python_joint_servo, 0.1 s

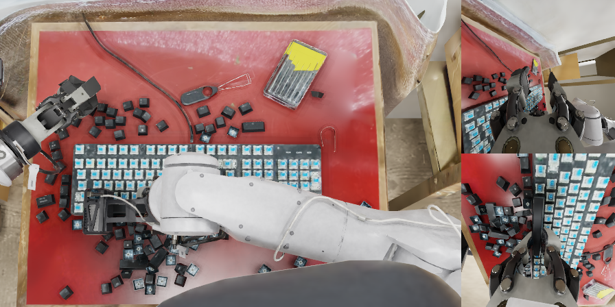R joints -40 -87 16 -81 -54 -14 73, 332 137 39, 9 34 -94, 99 -10 6, 15. L joints 54 -33 -36 -85 -35 -23 -20, 503 201 178, 62 -76 -20, -17 -38 91, 35. Camera 190 18 1005, 22 -2 -97, -11 -99 0
right.servo_j([-0.697, -1.515, 0.285, -1.417, -0.936, -0.238, 1.268])
right.gripper.move(0.015)
left.servo_j([0.950, -0.573, -0.630, -1.483, -0.603, -0.395, -0.344])
left.gripper.move(0.035)

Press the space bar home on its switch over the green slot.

right.servo_j([-0.695, -1.514, 0.277, -1.410, -0.937, -0.237, 1.259])
right.gripper.move(0.000)
left.gripper.move(0.036)
